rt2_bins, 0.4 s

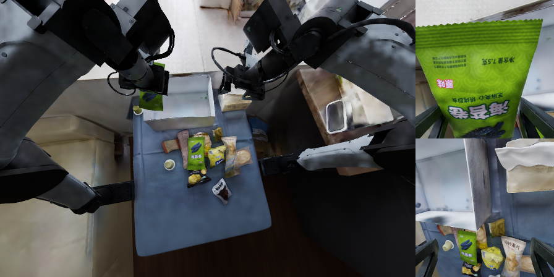R 284 -153 210, 15 34 -93, -12 -93 -36, 98. L 333 115 226, 36 8 -93, -21 -96 -16, 74. Camera 67 -6 569, 20 -9 -98, -16 -99 6

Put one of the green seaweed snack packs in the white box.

0 128 128 128 128 128 128 0 135 130 87 135 131 153 67
